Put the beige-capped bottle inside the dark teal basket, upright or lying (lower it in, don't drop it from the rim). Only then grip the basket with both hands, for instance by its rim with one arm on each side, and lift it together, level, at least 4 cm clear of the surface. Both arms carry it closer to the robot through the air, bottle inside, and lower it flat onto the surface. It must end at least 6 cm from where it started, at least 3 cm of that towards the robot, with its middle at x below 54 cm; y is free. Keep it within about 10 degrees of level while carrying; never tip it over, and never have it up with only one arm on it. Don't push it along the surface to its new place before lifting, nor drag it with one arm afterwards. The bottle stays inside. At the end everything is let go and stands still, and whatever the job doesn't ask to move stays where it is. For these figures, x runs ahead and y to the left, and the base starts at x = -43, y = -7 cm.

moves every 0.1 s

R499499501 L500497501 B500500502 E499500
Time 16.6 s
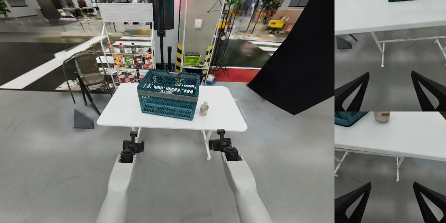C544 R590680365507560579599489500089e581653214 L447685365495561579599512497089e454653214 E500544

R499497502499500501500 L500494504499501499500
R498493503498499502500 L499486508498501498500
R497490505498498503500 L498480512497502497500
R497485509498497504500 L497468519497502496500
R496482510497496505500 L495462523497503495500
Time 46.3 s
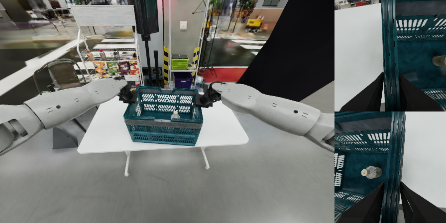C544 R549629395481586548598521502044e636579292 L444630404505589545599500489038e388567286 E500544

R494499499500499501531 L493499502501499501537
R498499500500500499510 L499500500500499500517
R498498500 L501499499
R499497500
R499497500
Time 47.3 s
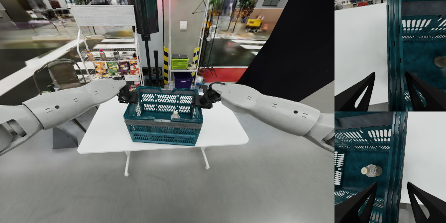C544 R548628393481586547598520503064e636578292 L443629403504589545600500491064e387566285 E500544

R503471494 L498476495
R508465494 L497469494
R512463493503496500500 L494462494502500500500
R514464492504491500500 L491459494504500500500
R516470493504490500500 L488463494504500500500
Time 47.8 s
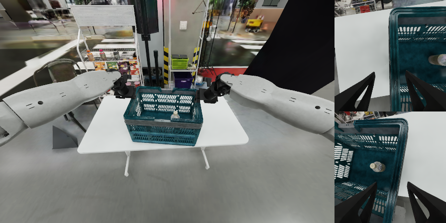C544 R550614389476585547597521512064e642572289 L441616400504588548600500491064e383562282 E500544

R517473494504491500500 L486468494504500500500
R514478495503492500500e516479489 L488475495503500500500
R511482496502494500500e513478491 L490479496503500500500
R509483499502496500500 L494484498
R505484501502497501500 L496488499
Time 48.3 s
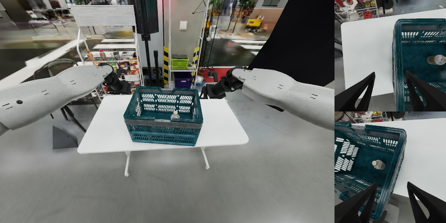C544 R555606387470583547595521524064e648566285 L437607398505586551600500491064e379559277 E500544

R503494499 L498492500
R502497500 L499494500
L500495500
R501498499 L499495500
R501498499 L499496500
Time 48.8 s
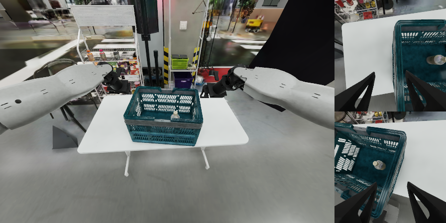C544 R555605387470583548595521525064e648566285 L437606398505585552600500491064e379559277 E500544

L499497500
L499498500
L500498500
L500498500
hold
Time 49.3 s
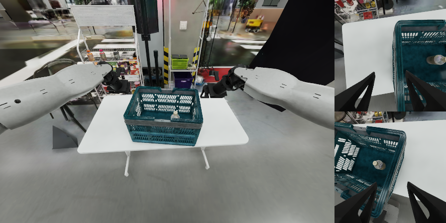C544 R556605387470583547595521525064e648566284 L437606398505585552600500491064e379559277 E500544

hold
hold
L500498500
hold
hold
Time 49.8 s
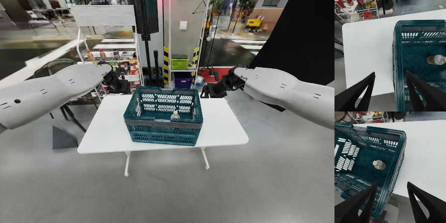C544 R556605387470583547595521525064e648566284 L437606398505585552600500491064e379559277 E500544

hold
hold
hold
hold
hold
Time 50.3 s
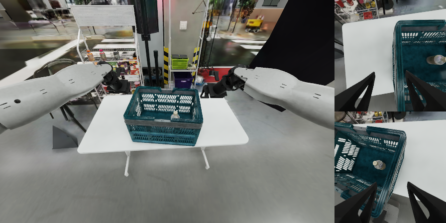C544 R556605387470583547595521525064e648566284 L437606398505585552600500491064e379559277 E500544

hold
hold
hold
hold
hold
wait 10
done
